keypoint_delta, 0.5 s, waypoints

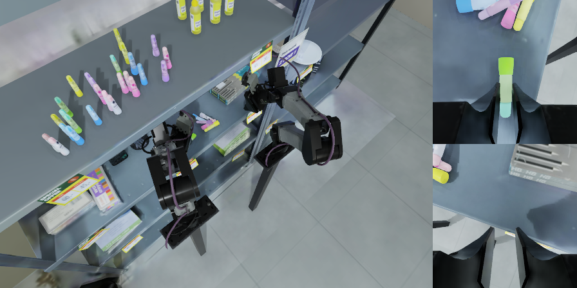R 132 893 687, -69 62 38, 48 -1 88, 26. L -113 923 531, 44 57 69, 84 -1 -53, 15. Camera 967, 0 87 49, 100 0 0

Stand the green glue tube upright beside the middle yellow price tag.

R500501499502500504498500496 L504490497467534489493530475
